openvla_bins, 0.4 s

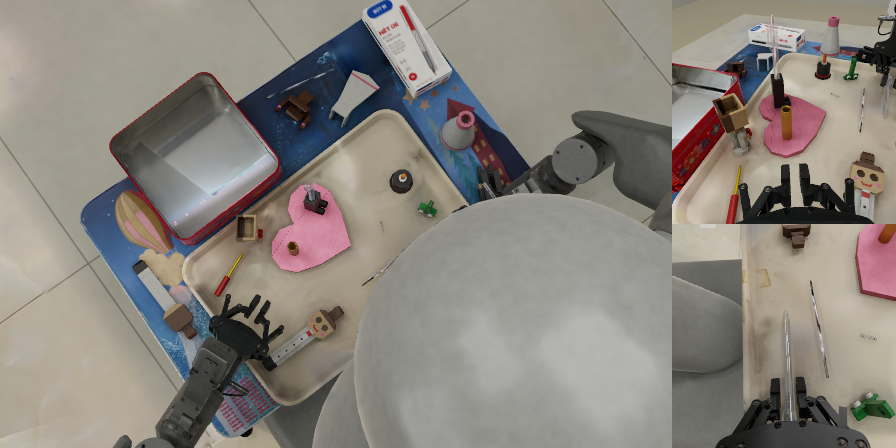R 168 42 1227, -59 51 63, -57 -81 13, 15. L -108 116 1171, 47 -75 47, 87 49 -8, 9. Camera 1241, 0 -16 -99

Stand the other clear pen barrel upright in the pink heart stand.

125 131 134 128 128 128 56 128 128 128 128 128 128 30
